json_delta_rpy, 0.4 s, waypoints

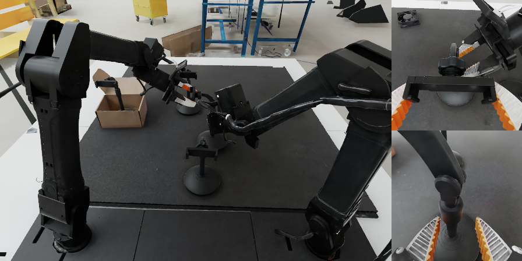R 370 -62 118, 80 23 -55, 30 -95 3, 40. L 389 21 196, -2 -87 -50, -100 2 1, 73. Camera -207 -4 561, 76 2 -65, 2 -100 0

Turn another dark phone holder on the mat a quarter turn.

{"right": {"position": {"x": 0.3, "y": 6.6, "z": 16.4}, "rotation": {"roll": 0.6, "pitch": -1.7, "yaw": 8.0}, "grip": 0.60}, "left": {"position": {"x": -7.3, "y": -6.6, "z": -1.9}, "rotation": {"roll": 0.6, "pitch": 0.9, "yaw": -1.3}, "grip": 0.64}}
